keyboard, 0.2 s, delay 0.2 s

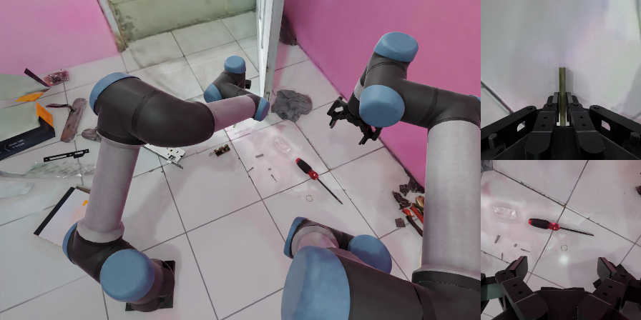R 308 642 474, -2 100 -1, 78 1 -63, 85. L -20 935 775, 0 100 0, 97 0 -25, 8. Camera 956, 0 86 51, 100 0 0

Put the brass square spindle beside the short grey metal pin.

L> a2 r22 s69 q2 x8
